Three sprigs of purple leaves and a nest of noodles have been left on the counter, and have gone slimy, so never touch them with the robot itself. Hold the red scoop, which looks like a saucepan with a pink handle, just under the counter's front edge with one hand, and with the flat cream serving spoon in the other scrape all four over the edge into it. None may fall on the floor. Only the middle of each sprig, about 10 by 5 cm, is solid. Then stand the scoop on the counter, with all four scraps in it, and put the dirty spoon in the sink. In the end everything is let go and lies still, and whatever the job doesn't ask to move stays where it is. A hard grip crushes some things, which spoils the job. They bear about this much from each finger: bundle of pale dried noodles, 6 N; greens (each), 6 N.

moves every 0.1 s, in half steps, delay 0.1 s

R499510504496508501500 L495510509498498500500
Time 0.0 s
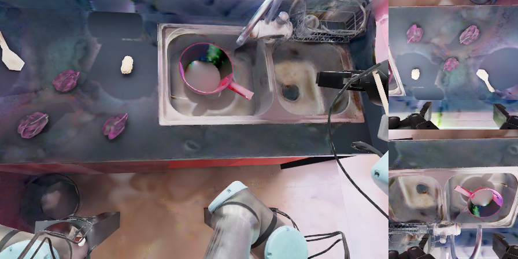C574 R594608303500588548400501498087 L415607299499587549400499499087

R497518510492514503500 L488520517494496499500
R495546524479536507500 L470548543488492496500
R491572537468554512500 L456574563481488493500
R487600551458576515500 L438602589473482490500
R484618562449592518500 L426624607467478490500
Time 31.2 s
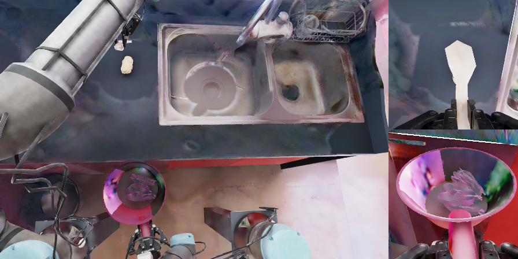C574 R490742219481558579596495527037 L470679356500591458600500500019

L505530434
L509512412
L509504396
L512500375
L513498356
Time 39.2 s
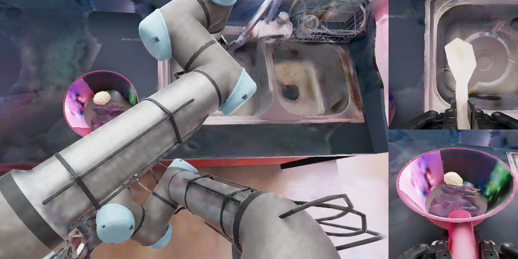C574 R466693283481570569596499527037 L527662333500600500600500504019

R500500500500500500532
R500500500500500500532
R500500500500500500532
R500500500500500500532
R501488492500500500528 L503514504502500500490
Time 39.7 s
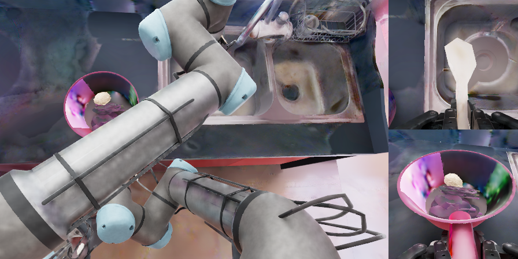C574 R466693283481570569596499527062 L527662333500600500600500504019

R504474486500500500514 L505528511504500501490
R511438463 L511570526512500500490
R518402442 L517610539520500501490
R528386405 L526652552526500501490
R539382374 L528682560532500502490
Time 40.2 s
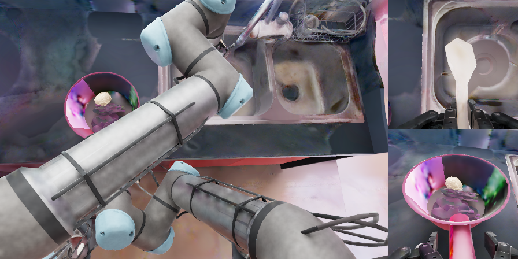C574 R468685278481570569596499527069 L528671336500600506600500504019

R549398339 L528704560532500502490
R558414316 L525716556532500502490
R561432310 L518726545528500502490
R561442312 L513730536524500501490
R550456345 L511726528520500501490
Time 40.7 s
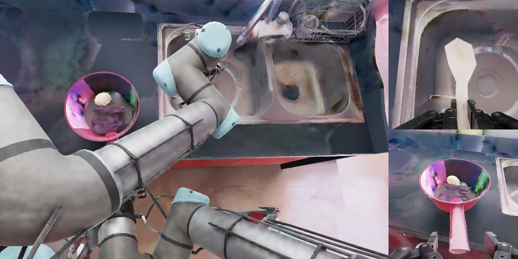C574 R475672253481570569596499527069 L532702345499598522600500504019

R540466378 L507722521518500500490
R528478421 L504688515514500500490
R518486452 L503656510512500500490
R509492475 L501616506508500501490
R506496487 L500586502
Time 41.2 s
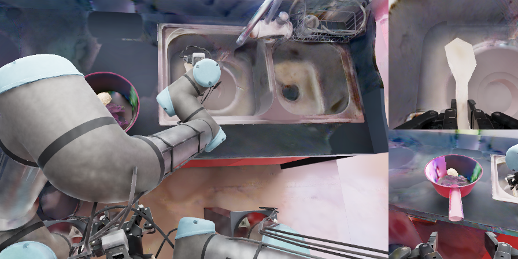C574 R480668238481570569596499527069 L533730348499595530600500504019

R503498494 L500564500
R501498496 L500548498
L500534498
L500522498
L500514500
